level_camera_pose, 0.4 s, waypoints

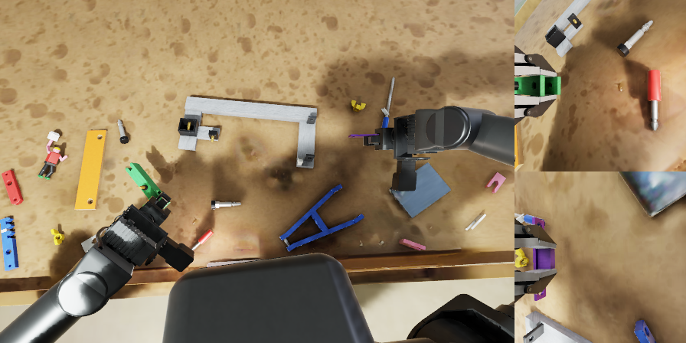R 326 796 346, -14 93 35, -99 -13 -7, 30. L -246 757 162, -6 84 54, -71 35 -62, 26. Camera 848, 0 95 31, 100 0 0
R582699337486593535401487493030 L438689291494584554429535438026

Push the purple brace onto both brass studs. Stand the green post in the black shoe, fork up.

R568694334477591534403477495015 L441680303498577563467559426011
